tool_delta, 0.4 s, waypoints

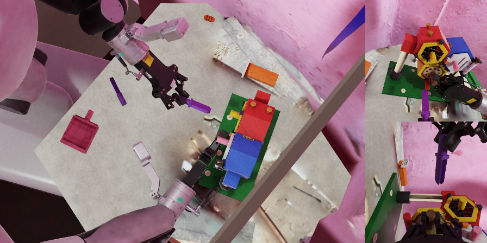R 89 1250 188, 60 -1 80, -2 -100 0, 15. L -3 1231 275, 65 52 -55, -36 -43 -83, 12. Camera 1343, 0 98 18, 100 0 0

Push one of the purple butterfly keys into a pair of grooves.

R500500500500500500485 L529521532500501494488
